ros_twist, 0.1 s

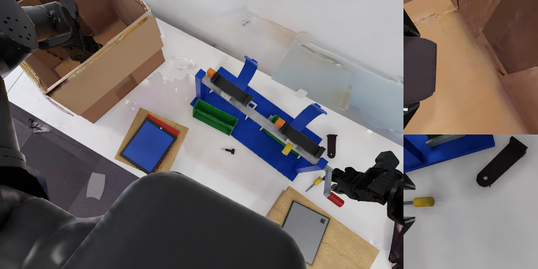R 379 -357 73, -4 19 -98, -39 -91 -16, 34. L 381 609 84, 10 19 -98, 66 -74 -8, 77. Camera 159 20 966, 17 9 -98, 47 -88 0

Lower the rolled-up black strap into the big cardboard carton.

right_twist: {linear: {x: -0.025, y: -0.001, z: -0.004}, angular: {x: 0.04, y: 0.07, z: -0.05}}
right_gripper: {position: 0.036}
left_twist: {linear: {x: 0.003, y: -0.003, z: 0.000}, angular: {x: 0.00, y: 0.00, z: 0.00}}
left_gripper: {position: 0.066}
